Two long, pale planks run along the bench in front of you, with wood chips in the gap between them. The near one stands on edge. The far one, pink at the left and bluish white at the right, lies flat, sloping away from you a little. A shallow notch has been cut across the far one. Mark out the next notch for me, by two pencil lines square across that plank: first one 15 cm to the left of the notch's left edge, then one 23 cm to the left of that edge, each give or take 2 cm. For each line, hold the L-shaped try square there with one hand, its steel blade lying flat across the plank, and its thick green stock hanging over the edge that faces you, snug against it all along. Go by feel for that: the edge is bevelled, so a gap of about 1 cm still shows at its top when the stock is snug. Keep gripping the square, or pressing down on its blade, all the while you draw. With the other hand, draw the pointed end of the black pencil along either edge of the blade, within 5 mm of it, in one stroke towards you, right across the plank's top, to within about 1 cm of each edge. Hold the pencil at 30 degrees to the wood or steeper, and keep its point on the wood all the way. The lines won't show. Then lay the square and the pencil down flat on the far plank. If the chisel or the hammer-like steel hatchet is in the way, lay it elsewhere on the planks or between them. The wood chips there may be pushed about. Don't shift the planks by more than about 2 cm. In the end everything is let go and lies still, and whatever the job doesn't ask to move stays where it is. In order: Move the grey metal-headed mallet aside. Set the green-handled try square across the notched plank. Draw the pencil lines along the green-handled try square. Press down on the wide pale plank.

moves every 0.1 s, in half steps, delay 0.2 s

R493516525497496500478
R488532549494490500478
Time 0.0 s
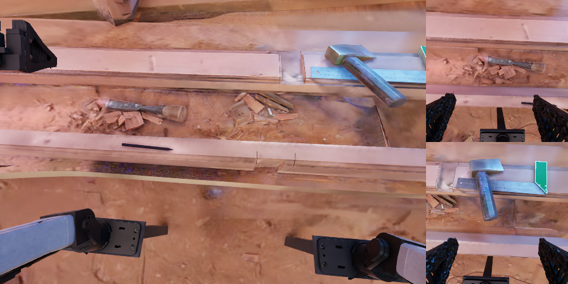C568 R594564301503587550600500495094 L420567316506589545600498492094

R485544567492488500488
R486548580493488498500
R486544583497488497500
R486538580499488496500
R487538582499488496500
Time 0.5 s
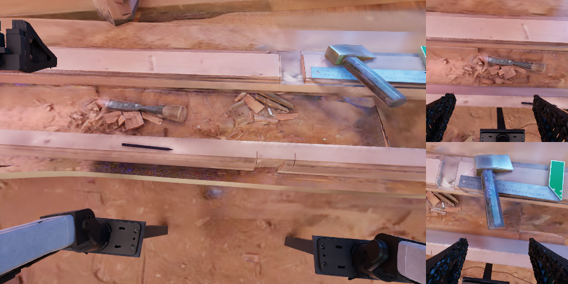C568 R591572309498590543600501502072 L420567316506589545600498492094

R489540583497488494500
R490534584499488493500
R489526589502486493500
R489518589505486493500
R490516582505486493500
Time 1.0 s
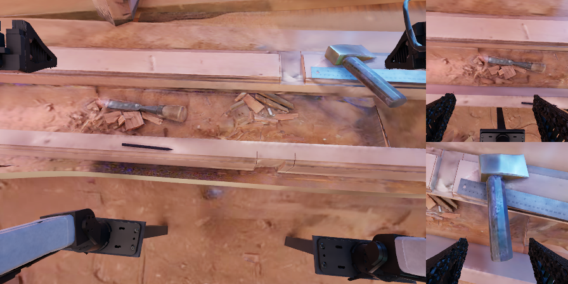C568 R587584323494593535599503510072 L420567316506589545600498492094

R493510561505488493500
R495512548504490496500
R497512538504492496500
R497512538506494495500
R495512537506494495500
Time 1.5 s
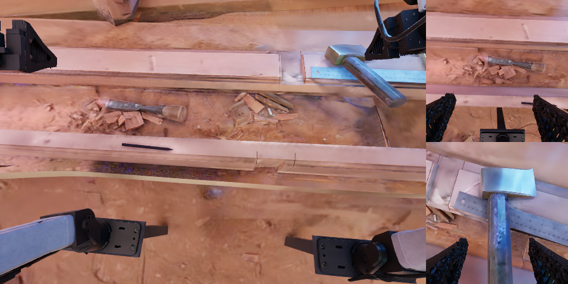C568 R585590333493594533599502516072 L420567316506589545600498492094

R495510534506494495500
R497510530504494496500
R499512528503494497500
R499512525503496497500
R497512527503496497500
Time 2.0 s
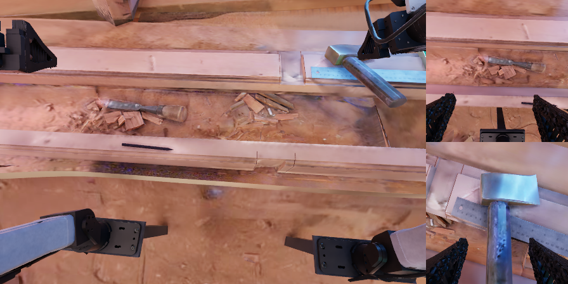C568 R584593337492594533598502518072 L420567316506589545600498492094

R497508524504496496500
R496504520503496497500
R496502517503496497500
R499500514
R499500514503496497500
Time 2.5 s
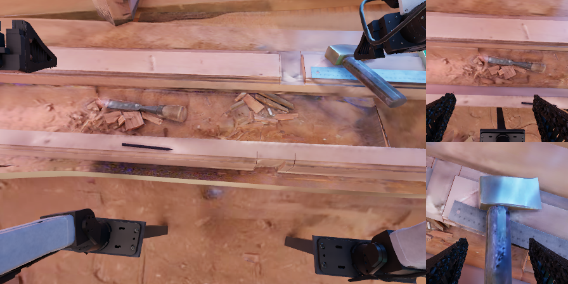C568 R584595339492594533598502519072 L420567316506589545600498492094

R499498514503496497500
R499498514
R499498514
R499498514
R499498514
R498496513
R498494510
R498492507
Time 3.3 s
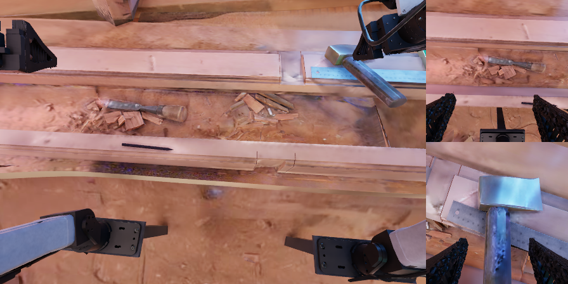C568 R584596340492594532598502520072 L420567316506589545600498492094

R501492507
R501492507
R501492507
R500492506
R500494506
R500496506
R501496504
R501496504
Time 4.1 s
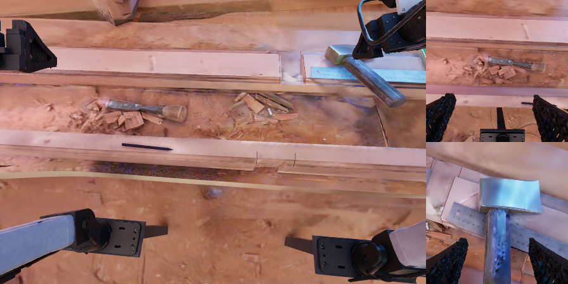C568 R584596340492594533598501520072 L420567316506589545600498492094

R501496504
R501496504
R501496504
R500496503
R500496503
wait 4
R500522506501500499494
R500544508503500500494
R500566508
R498578504500500500500
R497570508
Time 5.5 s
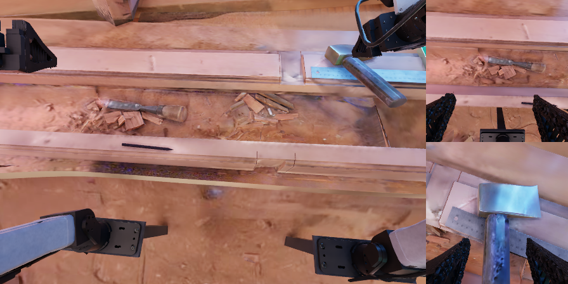C568 R584598342492594535598500521066 L420567316506589545600498492094

R496566514508500500500
R498546510507502502460
R500526506506502500460
R500508503504502502460
R499506501504502502469
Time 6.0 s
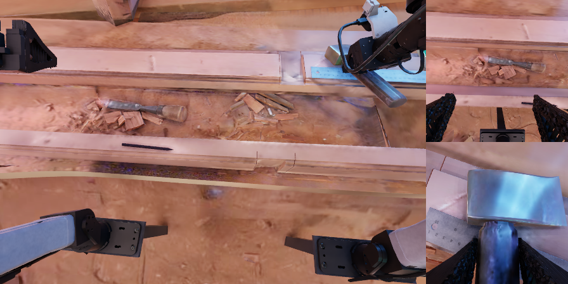C568 R583611343493593535598500521039 L420567316506589545600498492094

R499506501504502502470
R500506500503502500470
R499464501508502503490
R500424503514502504490
R521394500520506504490
R543364499524510503490
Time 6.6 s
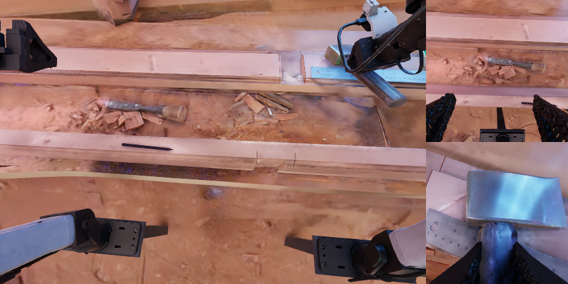C568 R583611343493593535598500521031 L420567316506589545600498492094

R568370506530516500490
R591378514537520499490
R590392516538518498490
R587398513537516496490
R583398514538514495490
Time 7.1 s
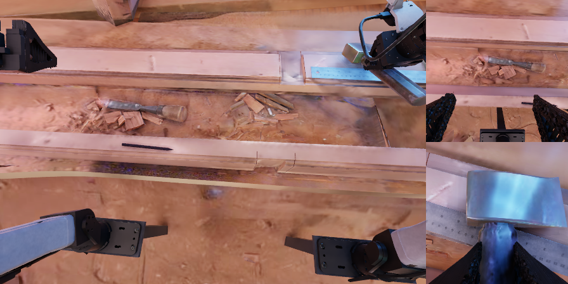C568 R593606339495595531599501512031 L420567316506589545600498492094

R576398518540512493490
R583396520541514492490
R588396523542516489490
R585396525542514489490
R593398529543516488490
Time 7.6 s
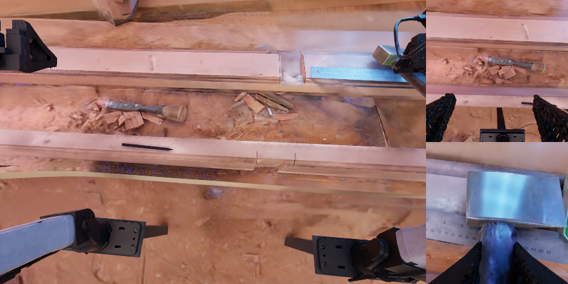C568 R609606336500595531600500500031 L420567316506589545600498492094

R605402526542518486490
R603408528540518485490
R603410533540516485490
R601412538539516484490
R599414540539514484490
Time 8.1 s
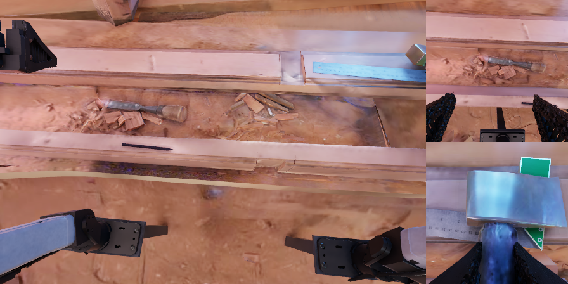C568 R625603332505594534599499487031 L420567316506589545600498492094

R604412538539514481490
R610410535541516479490
R607408535539514478490
R612410534539516478490
R610410535538516476490
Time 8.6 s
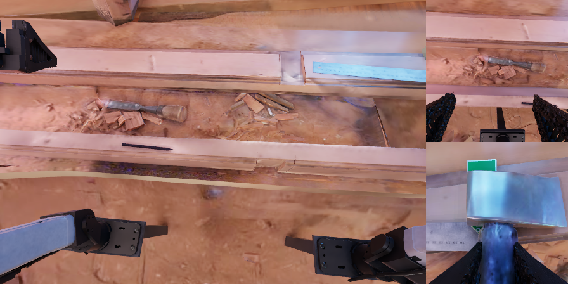C568 R641604331510593534597498475031 L420567316506589545600498492094

R603408536538514476490
R585406537537510475490
R568416536534508478490
R555424537531506477490
R551430538531504477490
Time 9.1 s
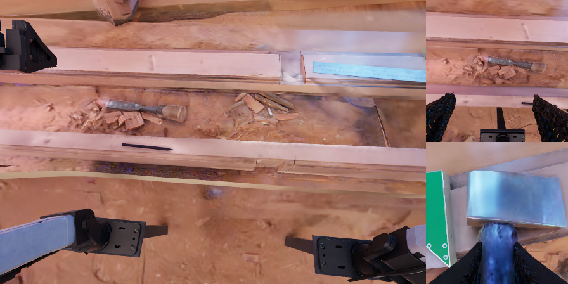C568 R655606330515593534594497466031 L420567316506589545600498492094

R552430539531504477490
R553432538531506477490
R555436537529506479490
R555440534528506480490
R555444531527506479490
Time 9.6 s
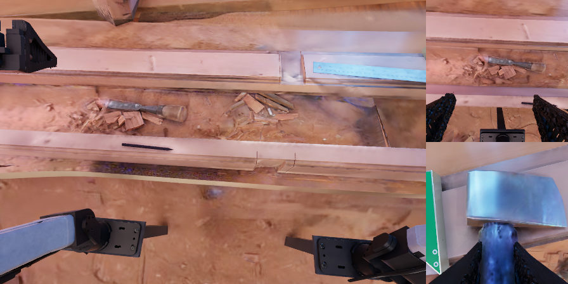C568 R656607330515593534594497465031 L420567316506589545600498492094

R554448530525508480490
R552446528525508480490
R548444526525506483490
R545444526525506483490
R544444525525506483490
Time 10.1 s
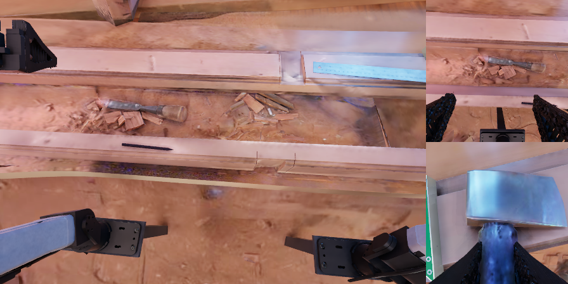C568 R658608331516592535594496465031 L420567316506589545600498492094

R544444525525506483490
R544444525525506483490
R546444524525506483490
R546444524525506483490
R533458519518504487490
R522474512512504492490
R511488506506502495490
R500502500500500500490
R500502500500500500534
R504502499503502500534
R506500497503502500528
R504502496
R502502496
R500504494
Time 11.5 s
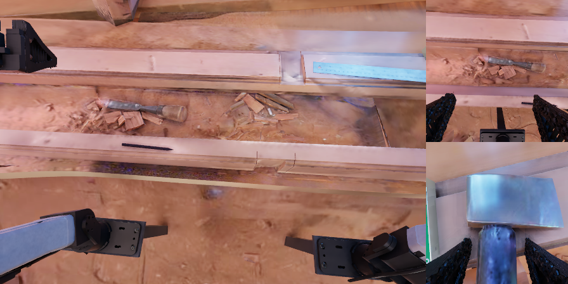C568 R658608331517592535594496465063 L420567316506589545600498492094

R500504494
R496458487
R493414480504502502500
R467394490503498503500
R435406497495492507500
R409458501488486514500
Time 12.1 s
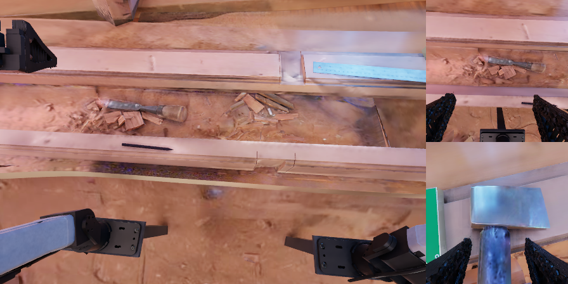C568 R659600333520590539594494465063 L420567316506589545600498492094

R396502510481484517500
R403540509476486521500
R430540504478492517500
R453540496481498515500
R465536491482500510500
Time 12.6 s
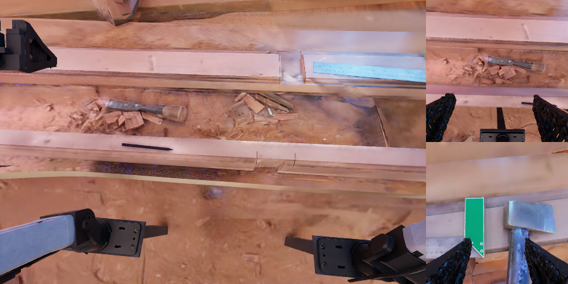C568 R645590339514591540597495477063 L420567316506589545600498492094

R469536490482502510500
R472534490484502509500
R475534490485504511500
R479528489487504509500
R482528486487506509500
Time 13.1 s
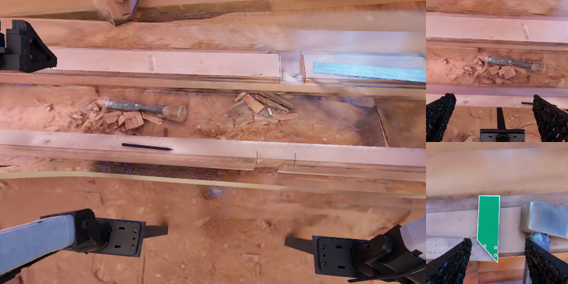C568 R640594342510593535598496482063 L420567316506589545600498492094

R481528488487504509500
R481526488487504509500
R482522486487504509500
R487518485488506508500
R490514482490506507500
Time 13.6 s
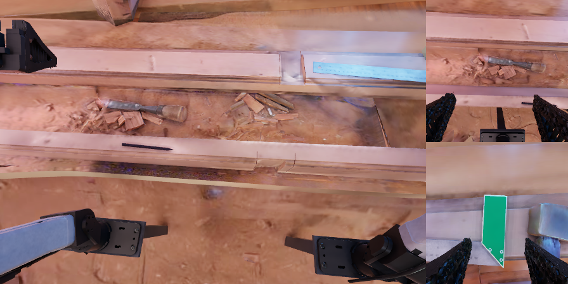C568 R637597343509594533599497483063 L420567316506589545600498492094

R490514480490506507500
R490514480490506507500
R490512480491506508500
R490512480491506508500
R490514480491506508500
R490512480491506508500
R490514480491506508500
R490512480491506508500
R490512480491506508500
R490514480491506508500
R490514480491506508500
R490512480491506508500
R490512480491506508500
R490512480491506508500
R490514480491506508500
R490512480491506508500
R491512481491506508500
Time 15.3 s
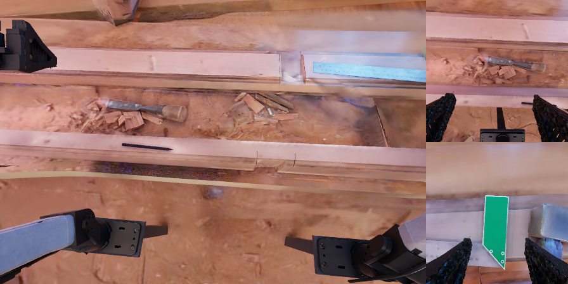C568 R637598343509594532599497483063 L420567316506589545600498492094

R491512484493506507500
R492512485493504507500
R492510485493504507500
R492510485494504505500
R494510487494504505500
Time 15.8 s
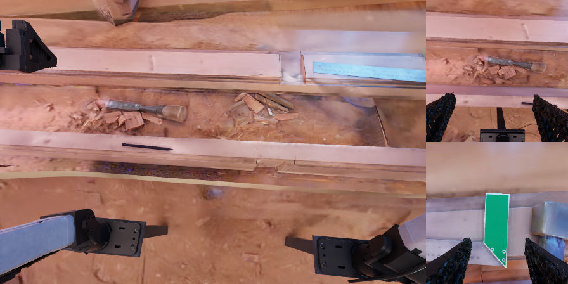C568 R637598343508595531598497482063 L420567316506589545600498492094

R494510487494504505500
R494510487494504505500
R495526488488504505492
R495542491484504506492
R496556493480506507500
R496564493477506507500
R496560490477506507500
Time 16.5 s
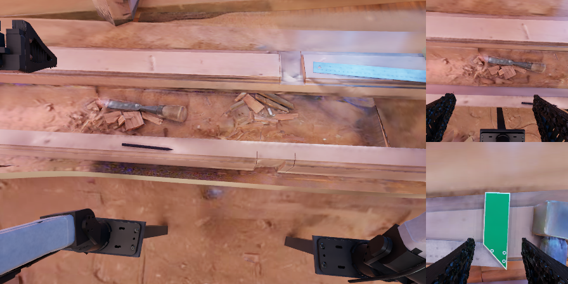C568 R637600343508596528598497482056 L420567316506589545600498492094

R495556488478506506500
R495536486483506505500
R492522483487504504500
R494508484490504504460
R494504484493504504460
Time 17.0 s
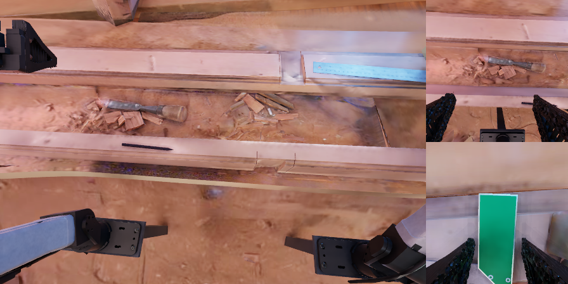C568 R637610344506598520598498482056 L420567316506589545600498492094

R494504484491504502460
R495504486493504504460
R495504486494504503460
R488460484500514500490
R481418482507524496490
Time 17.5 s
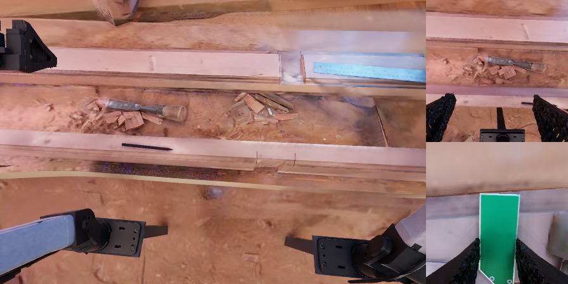C568 R637611344506598519598498481041 L420567316506589545600498492094

R470414479506538495490
R460418477504548496490
R455432471501556499490
R456436467501560499490
R461436465506564495490
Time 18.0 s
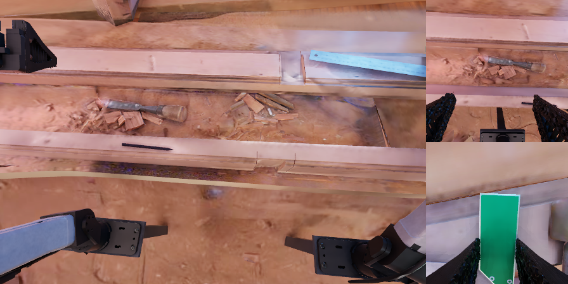C568 R634607344510598516594495467041 L420567316506589545600498492094

R464436463510566491490
R464440463512566489490
R468446470513566488490
R473452482518566487490
R474458480518566487490
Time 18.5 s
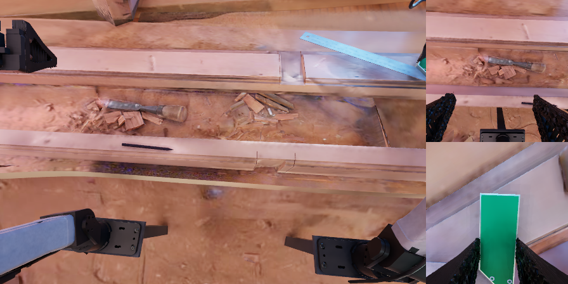C568 R624605340517598507579491439041 L420567316506589545600498492094

R474460477518566487490
R476456479518568487490
R477452478519568485490
R477454475518568487490
R475456469515566487490
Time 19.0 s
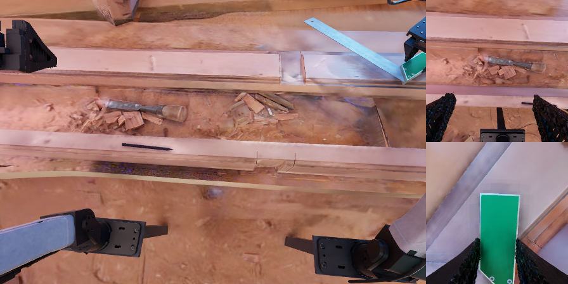C568 R617606339524597502552489416041 L420567316506589545600498492094

R474458462512566486490
R472462458509566486490
R473464455508566488490
R475466455511566488490
R477468456512566489490
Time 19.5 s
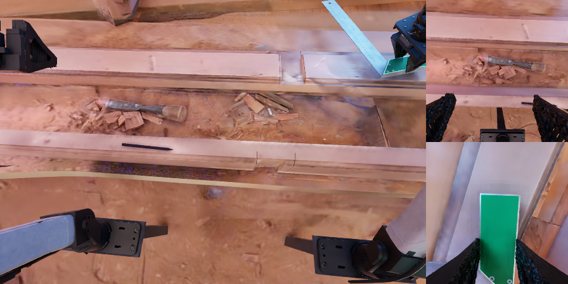C568 R609605339530595499520493402041 L420567316506589545600498492094

R477472459513566488490
R480474457512562489490
R487476455508550490490
R492478456505540490490
R499476457502534490490
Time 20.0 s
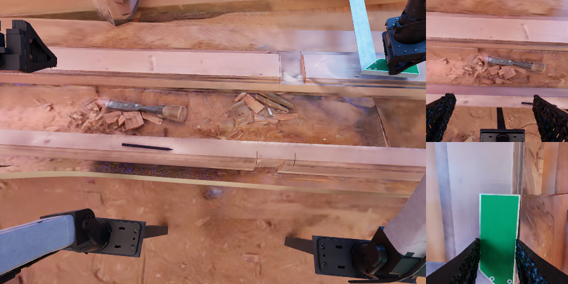C568 R602606338531595496486501401041 L420567316506589545600498492094

R501476459502530490490
R499474460502528490490
R499478460500526492490
R498478462500524492490
R502474463498518491490
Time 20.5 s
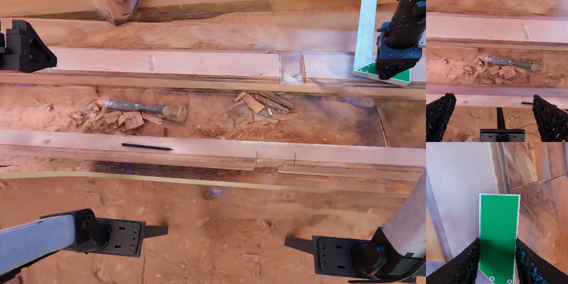C568 R600608336531595493469503405041 L420567316506589545600498492094

R506472465498512491490
R509470465496508493490
R510470467496506493490
R510470467496506493490
R510470467496506493490
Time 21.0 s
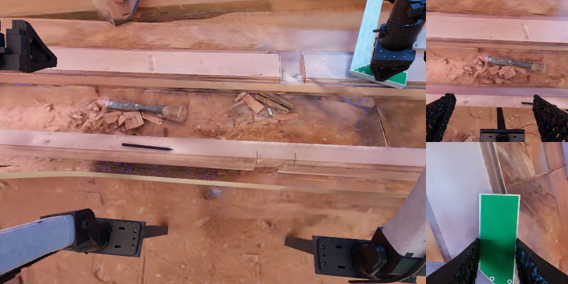C568 R598609336531595492463504407041 L420567316506589545600498492094

R512470465496506493490
R510470467496504493490
R510470467496504493490
R510470467496504493490
R512470465496504493490
R512470465496504493490
R510470467496504493490
R510468467496504493490
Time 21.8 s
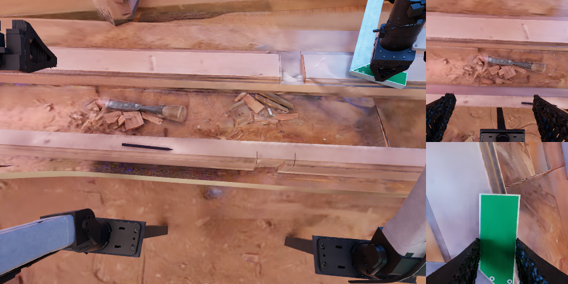C568 R598609336531595492462504408041 L420567316506589545600498492094

R510468467496504493490
R510468467496504493490
R510468467496504493490
R510468467496504493490
R510468469496504493490
R508470474497502494490
R506480483
R505488487
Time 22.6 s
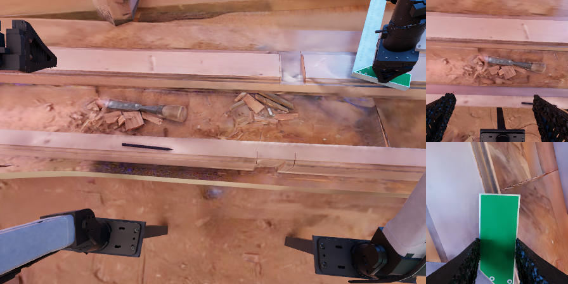C568 R599607334532594490461504408041 L420567316506589545600498492094

R503494489
R503494489
R503494489
R508506488494504497490
R511516485492506497490
R513526485490508495490
R518532487490510495490
R515528492492508497490
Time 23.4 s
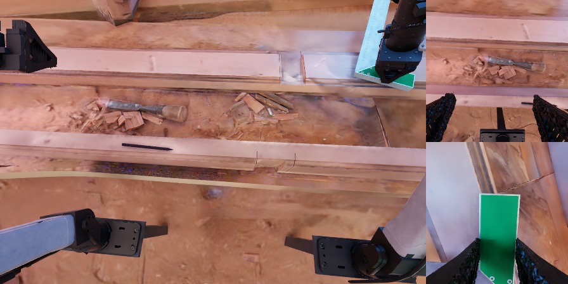C568 R599607332533594489460504408041 L420567316506589545600498492094

R510522496494504497490
R510520499494502497526
R510518499494502497526
R510516502496502498523
R507518502
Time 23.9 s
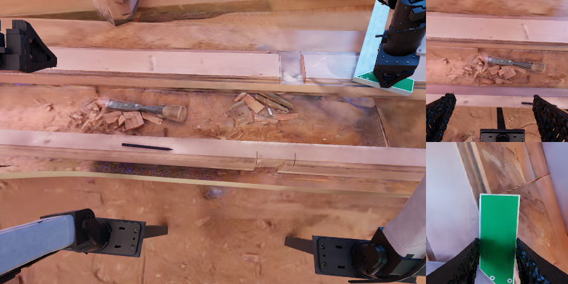C568 R600609331535593486458502409053 L420567316506589545600498492094

R504518502
R504518502
R504490496500494503506
R503460489504486504506
R502432485510480505500
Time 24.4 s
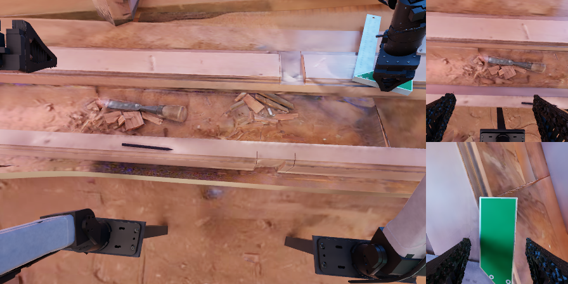C568 R600608331535592486458503409067 L420567316506589545600498492094

R504438483508480506500
R502460485499472511500
R503488489488462516500
R500506494481452520500
R494508497482446525500
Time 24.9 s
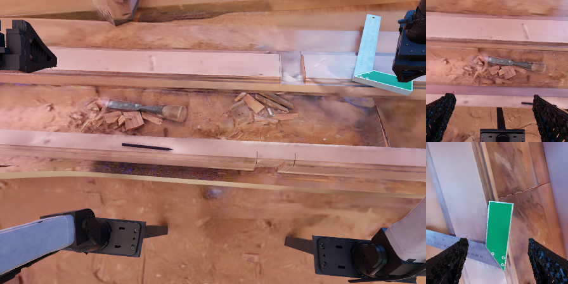C568 R601596329536593498467511406071 L420567316506589545600498492094

R489504499484442528500
R487500501486440529500
R487496504490438528500
R487494504493438528500
R486496502493436528500
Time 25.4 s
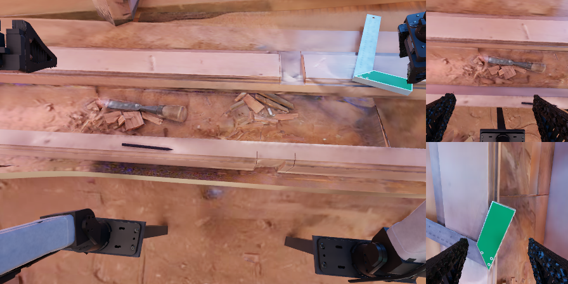C568 R602596329528596498494500400071 L420567316506589545600498492094

R486496505496436528500
R484494506499436528500
R484492509501436528500
R485490511504436529500
R484490512506436527500
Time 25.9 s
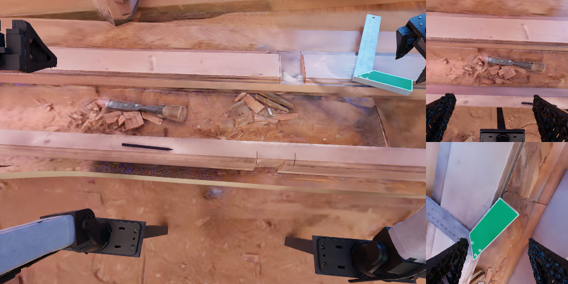C568 R602596328516599500527496404071 L420567316506589545600498492094

R484490512507436526500
R482492510509436527500
R484490512511436527500 L515508492504516496460
R484490512511436527500 L528516486509530489460
R482490513516436526500 L542522478513544485462
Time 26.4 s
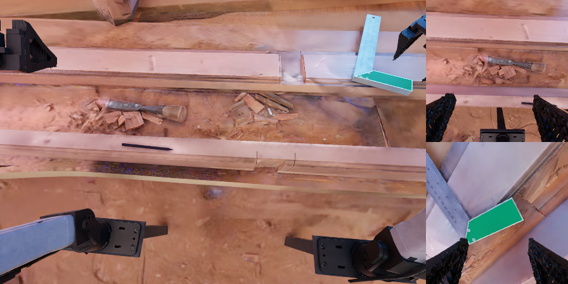C568 R602596328505600503558500418071 L420567316506589545600498491084

R481490515516436526500 L551512478519552483481
R481494515517436528500 L559506482524558481490
R482494513519438526500 L560506483525558480500
R482494513521438527500 L562510482524560479500
R481494515521438527500 L563510480524560479500
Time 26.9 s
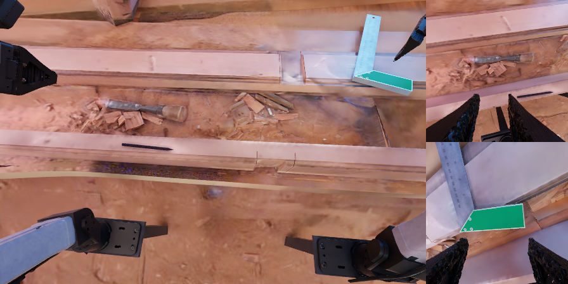C568 R603595329493599508581510442071 L425573311524586545594490469036

R479496516524436527500 L563508480525560477500
R479498516524438527500 L563508478525560477500
R479500516527438527500 L562506476527560476500
R479502516527438527500 L562506473527560476500
R479504516528438525500 L562506471527560476500
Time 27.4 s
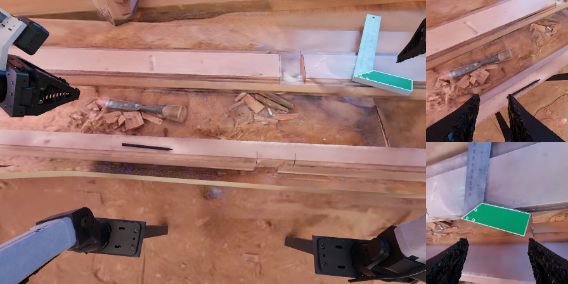C568 R603594329481597512594522472071 L434579307547579540578484439036

R479506516528440525500 L564506469524560476500
R478510514530440527500 L562508468523560474500
R480512513530440527500 L563512465518558473500
R480514513530442527500 L564516461514558471500
R479514516533442527500 L567516455511560471500
